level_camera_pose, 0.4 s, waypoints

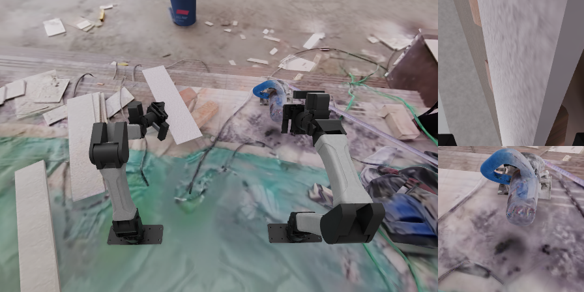R 291 700 504, -3 68 73, 100 1 3, 73. L -262 850 731, 57 38 73, -36 91 -20, 36. Camera 918, 2 86 51, 100 -2 0
R573675376497568573600501503073 L434713433557538573464591480036

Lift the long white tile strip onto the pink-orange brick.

L426714428545551573468586460036
